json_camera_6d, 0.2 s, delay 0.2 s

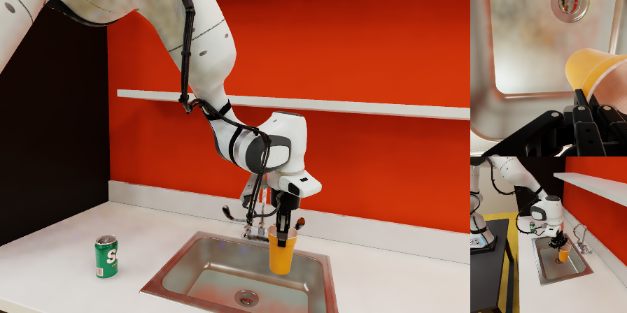R 125 230 682, -1 95 32, 23 -31 92, 5. Camera 559, 6 -98 -17
{"arm": {"position": [0.125, 0.230, 0.682], "rotation": [-0.972, -0.086, 0.219, 0.234, -0.306, 0.923], "gripper": 0.005}}

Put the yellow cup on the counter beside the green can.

{"arm": {"position": [0.048, 0.200, 0.685], "rotation": [-0.967, -0.098, 0.233, 0.252, -0.302, 0.919], "gripper": 0.001}}
